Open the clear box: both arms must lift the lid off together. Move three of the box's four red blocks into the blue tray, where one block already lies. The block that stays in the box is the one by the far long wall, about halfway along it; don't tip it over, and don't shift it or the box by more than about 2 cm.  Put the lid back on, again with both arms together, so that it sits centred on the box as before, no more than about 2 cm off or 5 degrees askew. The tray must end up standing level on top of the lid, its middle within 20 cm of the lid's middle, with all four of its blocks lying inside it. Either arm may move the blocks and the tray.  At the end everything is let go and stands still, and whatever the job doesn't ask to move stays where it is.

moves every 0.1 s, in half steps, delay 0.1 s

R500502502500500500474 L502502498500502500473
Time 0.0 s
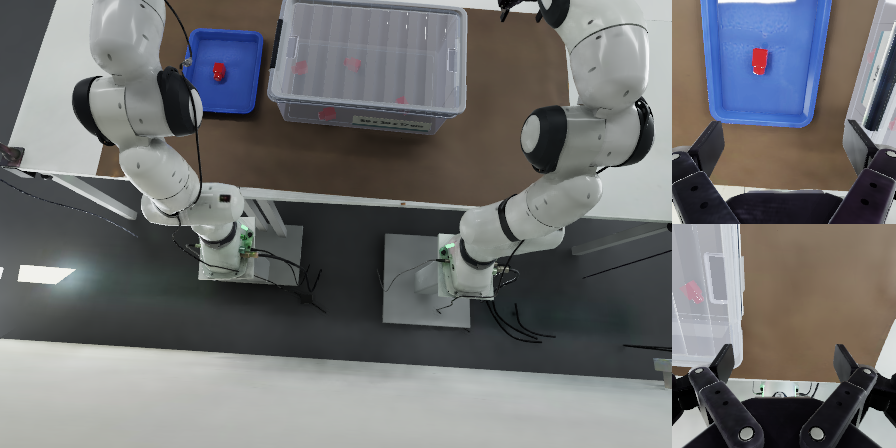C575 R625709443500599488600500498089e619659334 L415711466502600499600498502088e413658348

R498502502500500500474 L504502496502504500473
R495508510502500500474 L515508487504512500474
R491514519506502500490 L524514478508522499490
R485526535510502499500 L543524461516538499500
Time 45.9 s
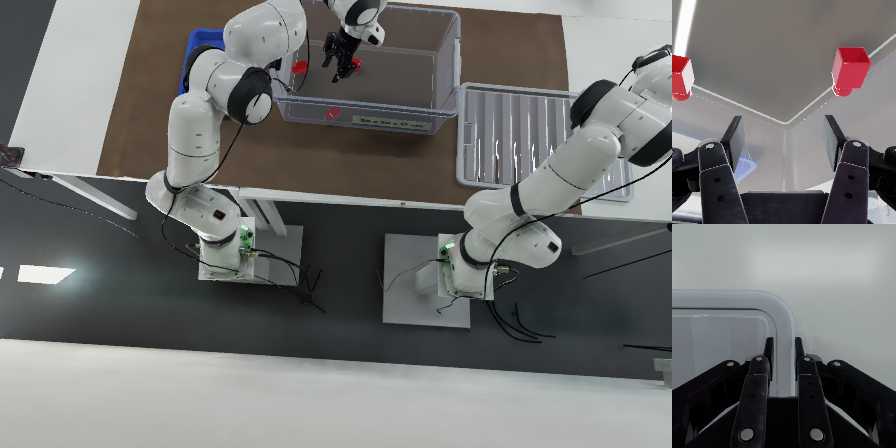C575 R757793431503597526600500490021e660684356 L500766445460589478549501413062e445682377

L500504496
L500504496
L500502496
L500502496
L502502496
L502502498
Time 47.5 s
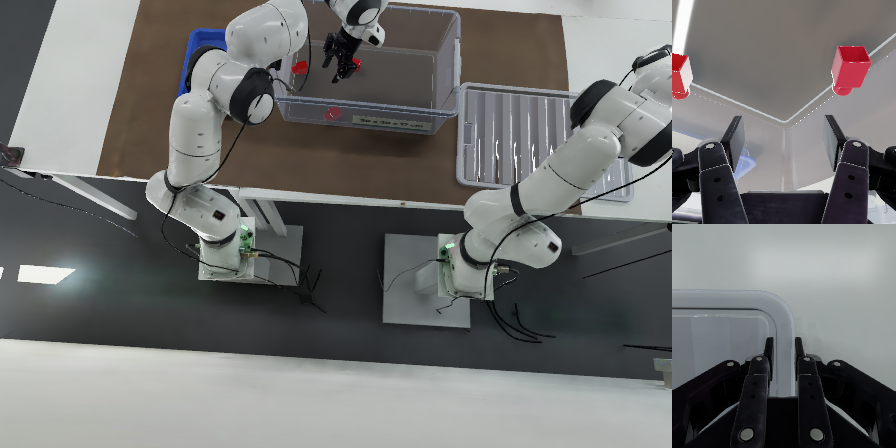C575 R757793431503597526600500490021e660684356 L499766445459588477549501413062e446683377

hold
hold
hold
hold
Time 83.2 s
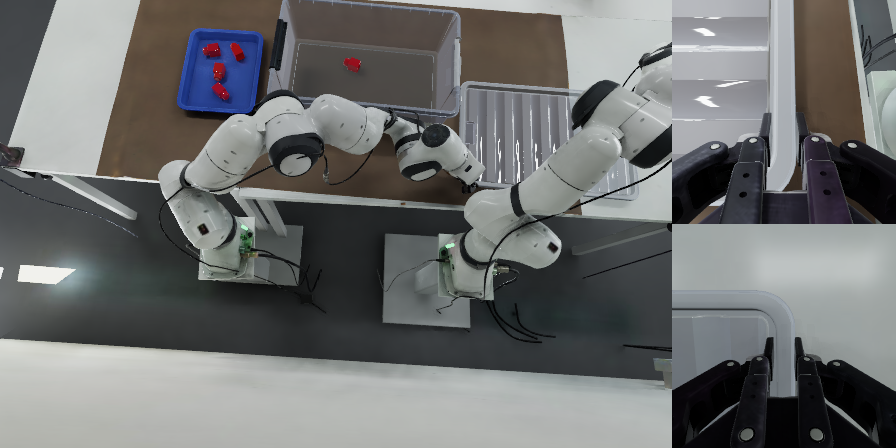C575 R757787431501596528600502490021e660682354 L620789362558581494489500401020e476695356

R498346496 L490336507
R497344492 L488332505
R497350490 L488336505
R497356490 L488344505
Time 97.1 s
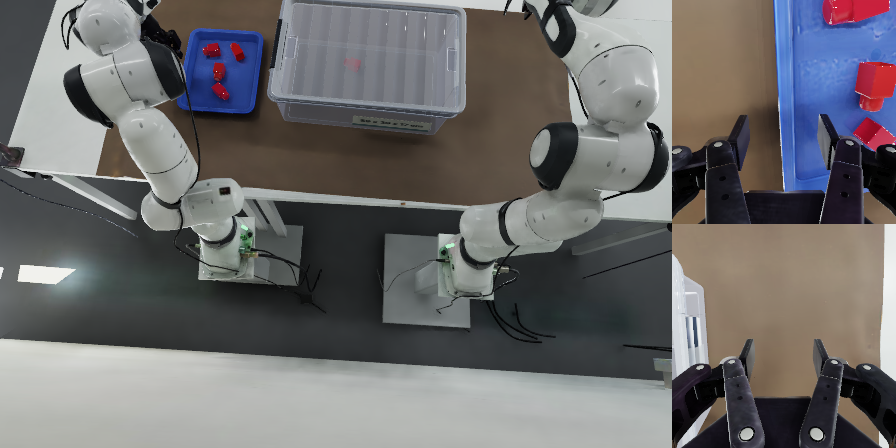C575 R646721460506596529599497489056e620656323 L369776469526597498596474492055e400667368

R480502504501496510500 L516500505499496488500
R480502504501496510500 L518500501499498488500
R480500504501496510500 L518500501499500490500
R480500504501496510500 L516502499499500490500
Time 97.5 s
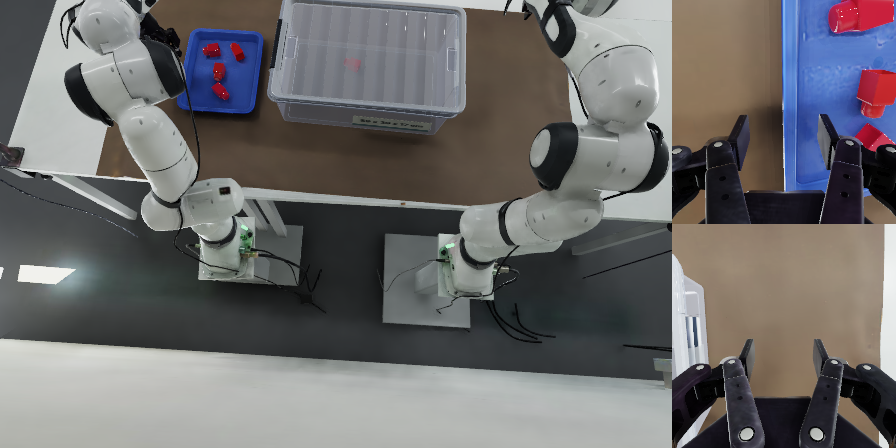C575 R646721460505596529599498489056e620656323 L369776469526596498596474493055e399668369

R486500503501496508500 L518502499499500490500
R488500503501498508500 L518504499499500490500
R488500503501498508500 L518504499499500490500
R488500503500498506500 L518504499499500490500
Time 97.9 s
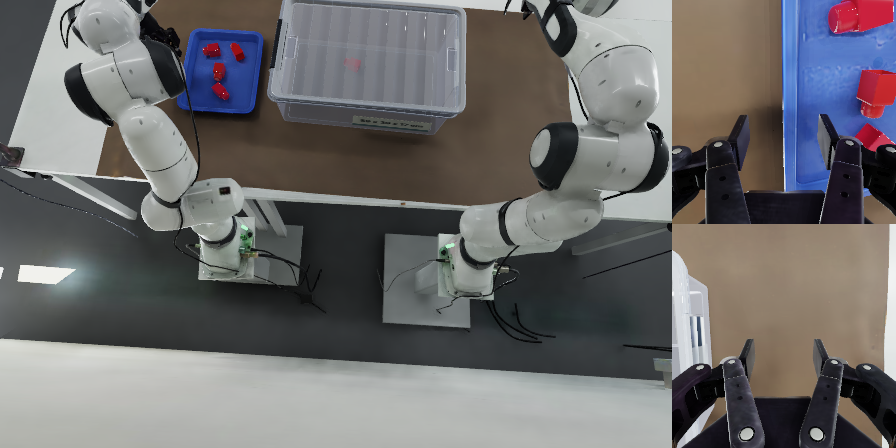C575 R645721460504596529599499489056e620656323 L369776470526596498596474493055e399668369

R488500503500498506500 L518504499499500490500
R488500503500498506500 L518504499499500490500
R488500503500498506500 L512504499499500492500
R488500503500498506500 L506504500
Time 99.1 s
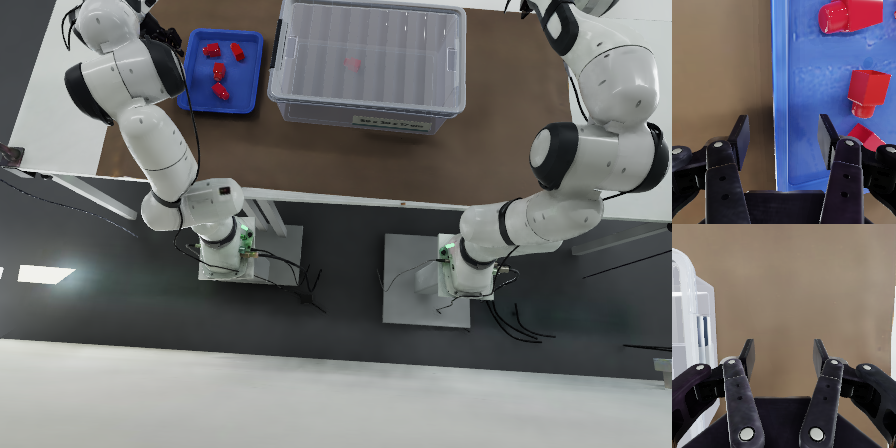C575 R644721460501596529599502490056e621656323 L371776469530595497595470493055e399669369

hold
L502500500
L502502500
L504512500
L508522499
L512536499
L516548499
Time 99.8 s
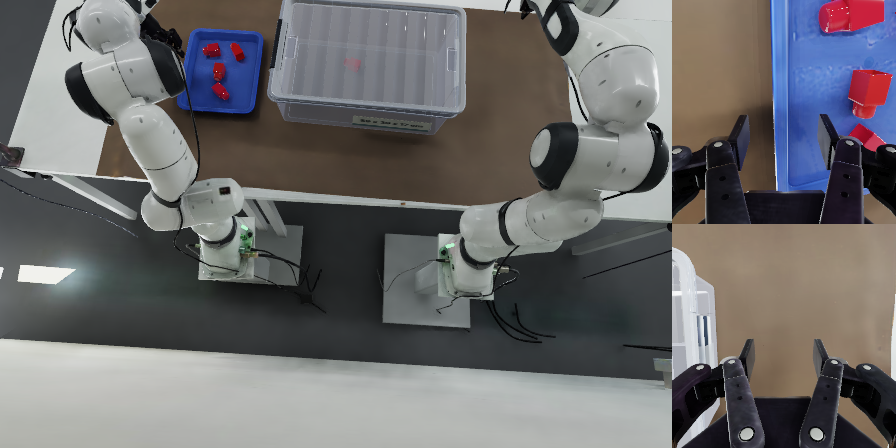C575 R644721460501596529599502490056e621656323 L371777469531595497595469493055e399669370

L518556499
L522560500
L522554498
L520546498
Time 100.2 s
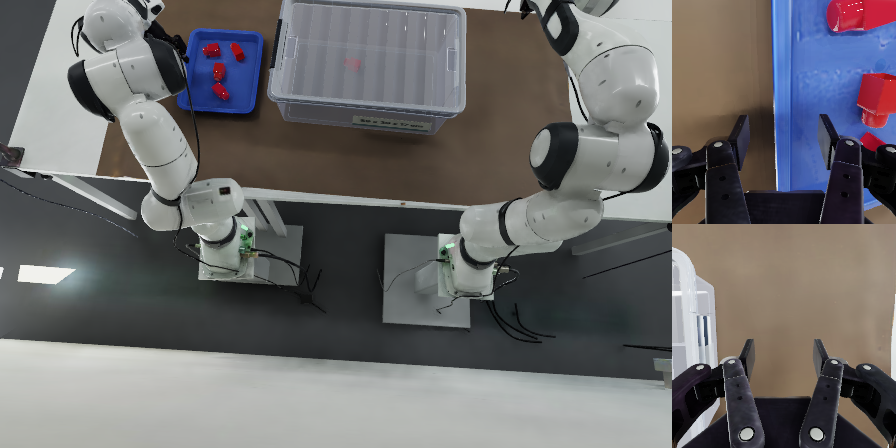C575 R644721460501596529599502490056e621656323 L373785469532595496595468493055e398671373

L516532499
L512522499
L510514499
L508508499
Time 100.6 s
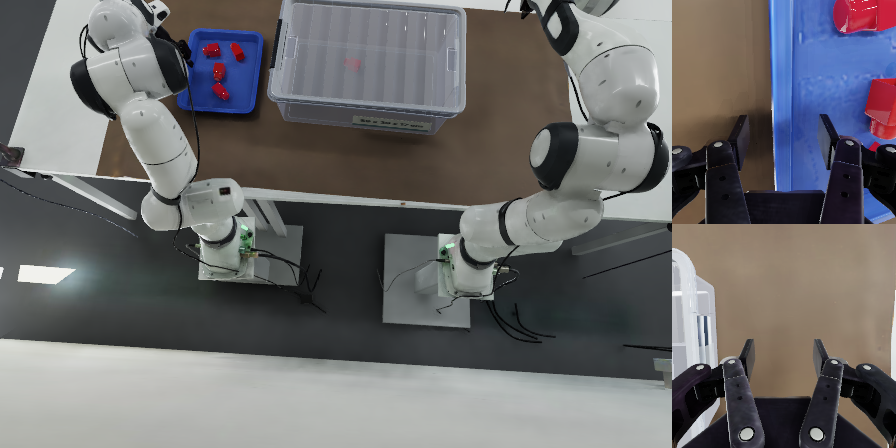C575 R644721460501596529599502490056e621656323 L374789469532595496595468494055e399672374

L508508499504500504460
L508508499504500504460
L508508499504500504460
L508508497504498504461
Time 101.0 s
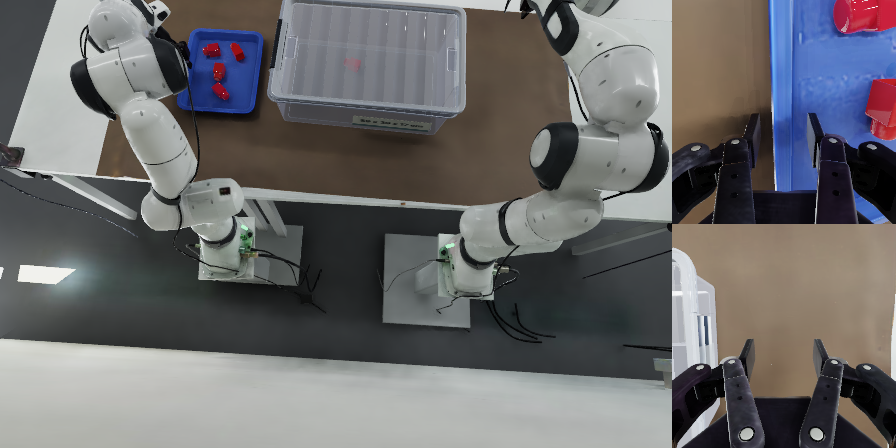C575 R644721460501596529599502490056e621656323 L374789469532595496595468493030e399672374

L508508497504498504477
L508504495502500502485
L508504495502500502485
L508504495502500502485
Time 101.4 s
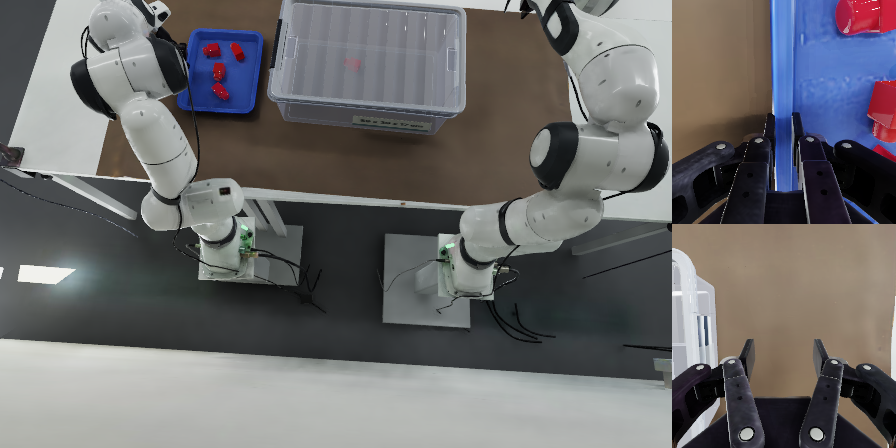C575 R644721461501596529599502490056e621656323 L374790469531595496595469493014e399672374

L508504495
L508504495
L508504495
L508504495
L508502495
L508502495
L508500495
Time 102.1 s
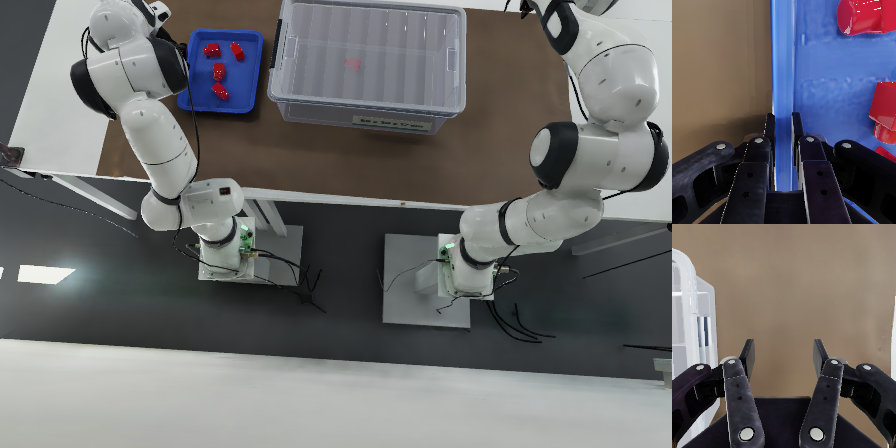C575 R644721461501596529599502490056e621656323 L374790469531595497595469493014e399672374

L508500495
L508500495
L508500495
L508496495
L508494495
L508476495
L508458495
L508424495
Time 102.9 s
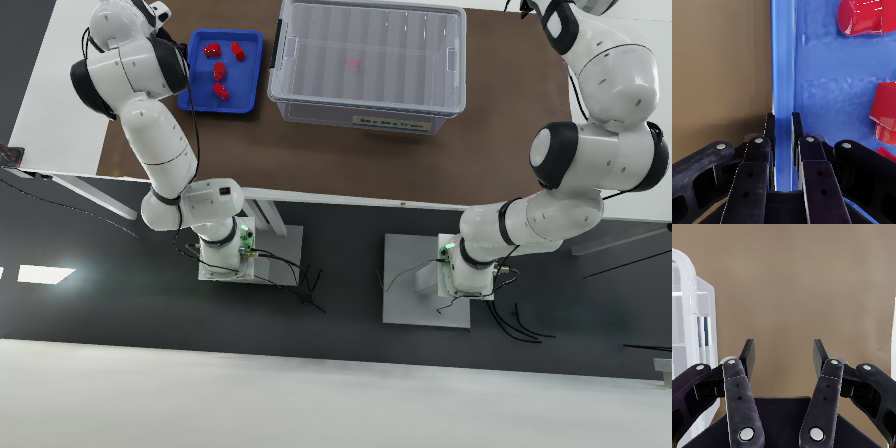C575 R644721461501596529599502490056e621656323 L374790469531595497595469493014e399672374

L506390494
L505350490
L505324488
L503308486494496502490
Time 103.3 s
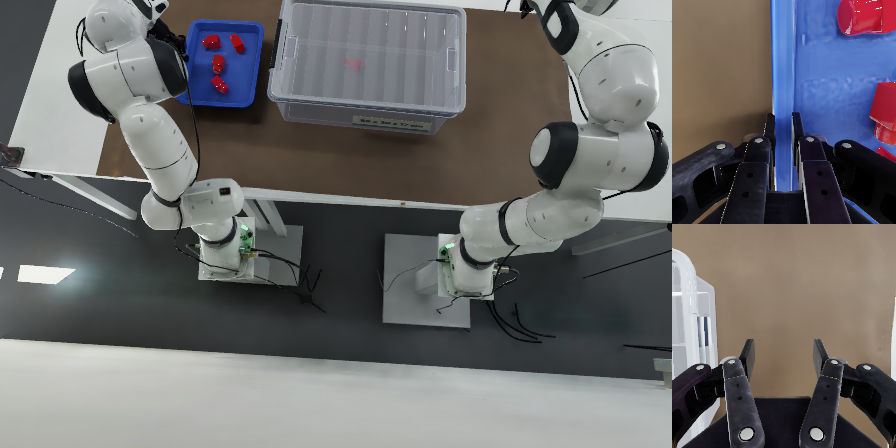C575 R644721461501596529599502490056e621656323 L377776471532595499594468491014e400668369

L501306484494496504490
L507314483494496504490
L511324483494496504490
L531348484492496505490
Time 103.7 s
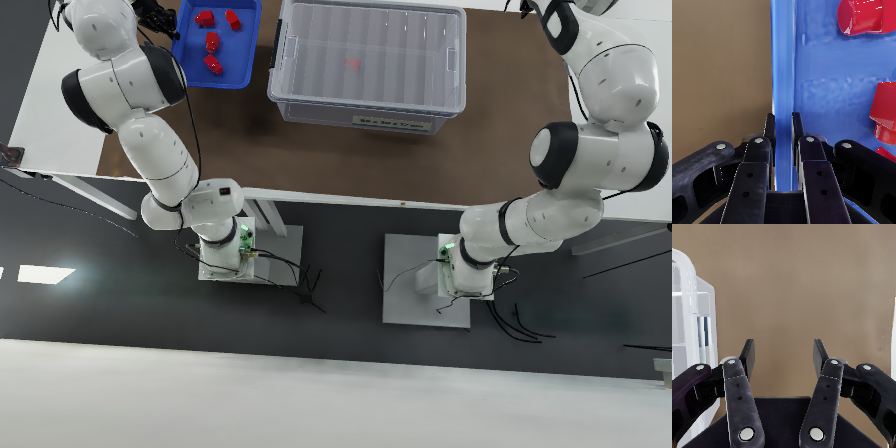C575 R644721461501596529599502490056e621656323 L380750470532595500594468490014e402664361

L549366482492496505490
L577398482492496505490
L599420478492496507490
L620444473492496507490
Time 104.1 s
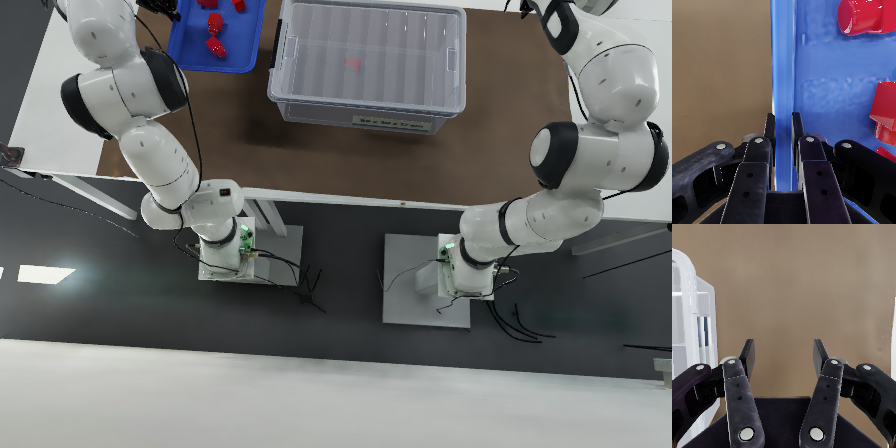C575 R644721461501596529599502490056e621656323 L391734471533594500594467490014e405661357

L634462467492496507490
L644476463492496507490
L643482461494496506490
L644486465496494506490
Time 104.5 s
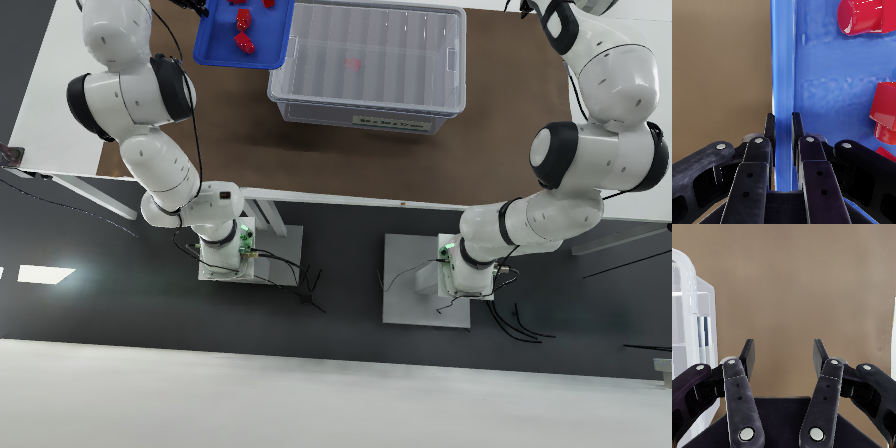C575 R644721461501596529599502490056e621656323 L416731469533594496594467489014e409660353

L642486467498494506490
L640484469500494506490
L640484471500494506490
L642482473500494506490
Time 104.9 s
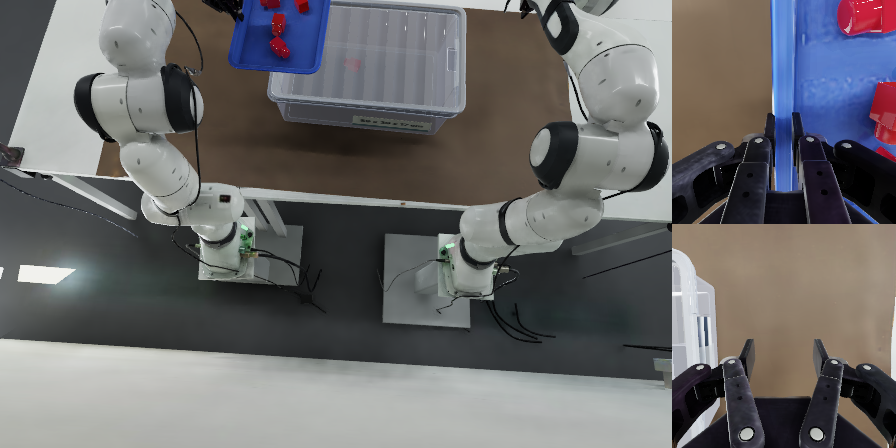C575 R644721461501596529599502490056e621656323 L438732467532595495594467488014e413659350

L643482477500492504490
L641482479500492504490
L641484483502494504490
L633492488502494504490
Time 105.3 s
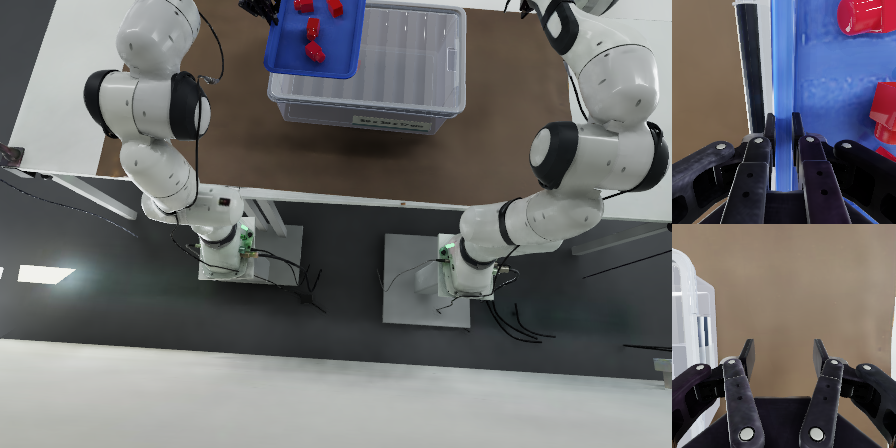C575 R644721461501596529599502490056e621656323 L466732463532595495594468488014e418658349

L630502492500494504490
L610522499500494504490
L593536507500494506490
L565548515500494506490
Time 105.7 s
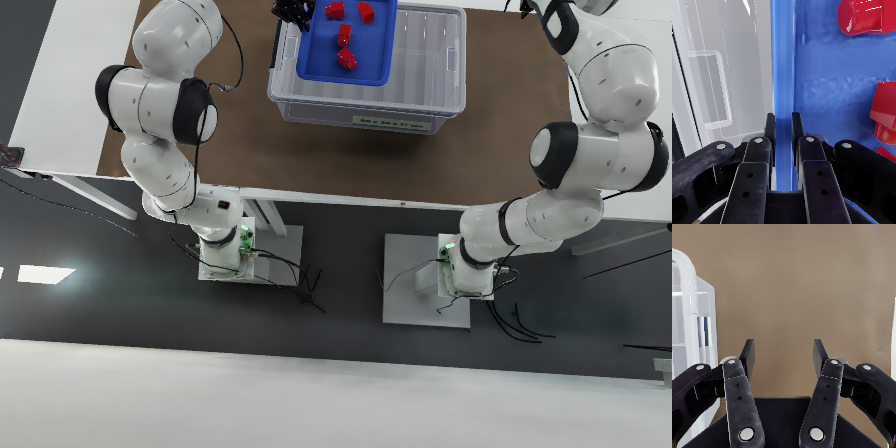C575 R644721461501596529599502490056e621656323 L487735459533594496594467487014e421659350

L543554517500494506490
L519550517500492506490
L503544516500492506490
L493530515500492506490
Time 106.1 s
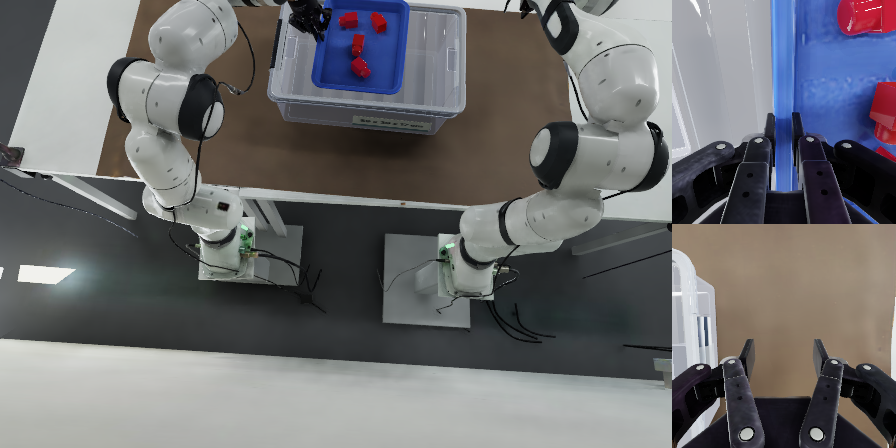C575 R644721461501596529599502490056e621656323 L494744459532595495594467488014e423661354

L491518513500494506490
L491506513502494504490
L493500513502494504490
L493498511502494504490
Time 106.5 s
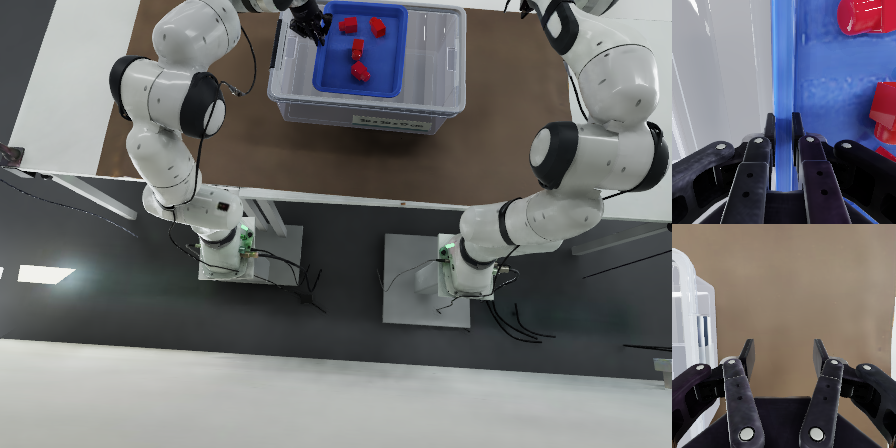C575 R644721461501596529599502490056e621656323 L494748459532595495594468488014e424661355

L493498511502494504490
L493498511502494504490
L493498511502494504490
L493498511502494504490
L493498511502496504490
L493498509
L494500506
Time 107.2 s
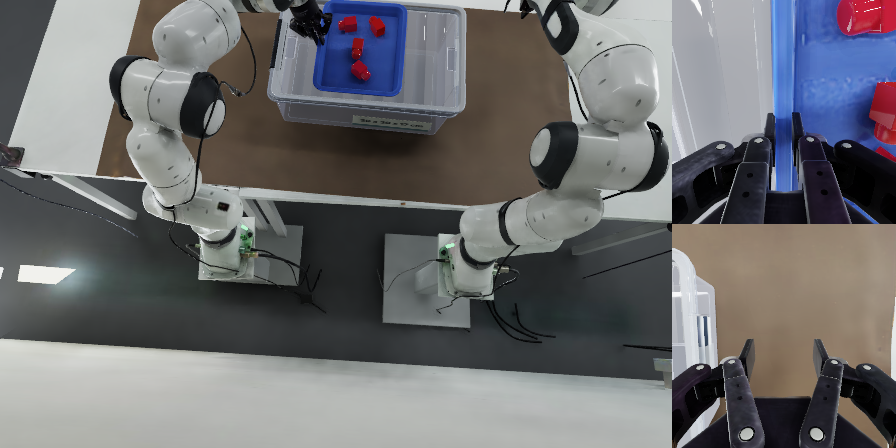C575 R644721461501596529599502490056e621656323 L494747460532595496594468490014e424661355

L494500506
L494498506
L494498506
L494500506
L494498506
L494498506
L494498506
L494498506
L494498506
L494500506
L494500504
L494500504
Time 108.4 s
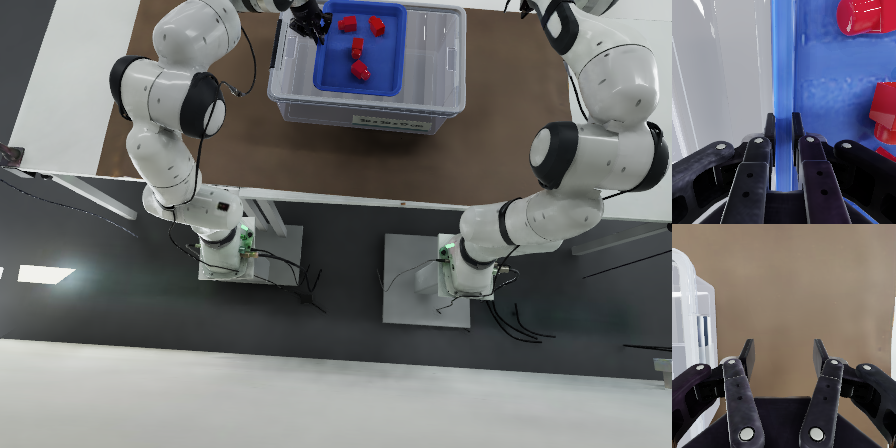C575 R644721461501596529599502490056e621656323 L493747460531595496594469490014e424661355

L494500504
L494500504
L496500504
L496500504
L496500504
L496500504
L496500502
L496498502500500502535
L496498502500500500535
L498498502498500500535
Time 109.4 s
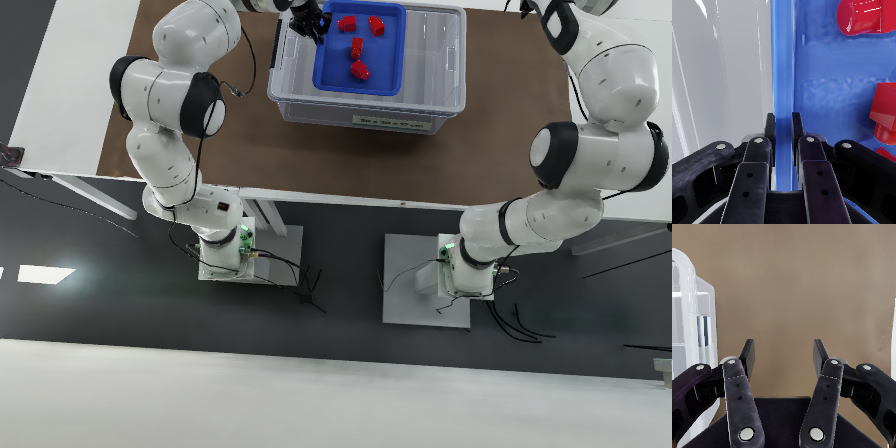C575 R644721461501596529599502490056e621656323 L493747461530595497595470490019e424661355

L500498498498500500526
L502498496498500500513
L504496496
L500486496
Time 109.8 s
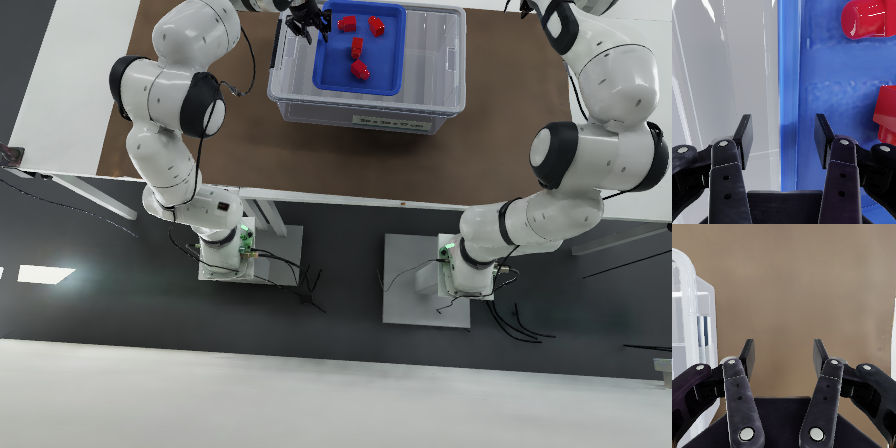C575 R644721461501596529599502490056e621656323 L492748461530595498595470490050e424661355

L498476496
L490458495
L481442491
L462424481
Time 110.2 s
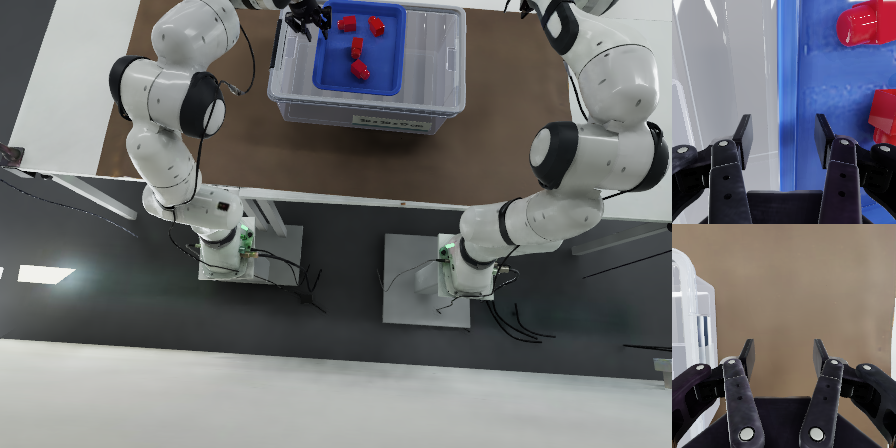C575 R644721461501596529599502490056e621656323 L492745463530595499595470490050e423661355

L446408472494502500500
L425398460494502500500
L412394451496504498500
L405402443496506498500
